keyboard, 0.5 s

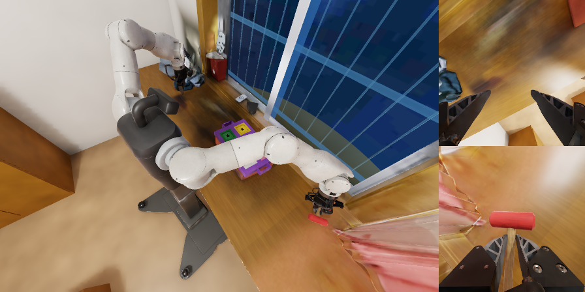R 481 820 193, 11 95 -31, -93 21 31, 17. L -252 679 966, -1 100 0, 1 0 -100, 82. Camera 913, 0 82 58, 100 0 0

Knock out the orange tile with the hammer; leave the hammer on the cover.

R> a12 r9 w8 i6 e7 x17
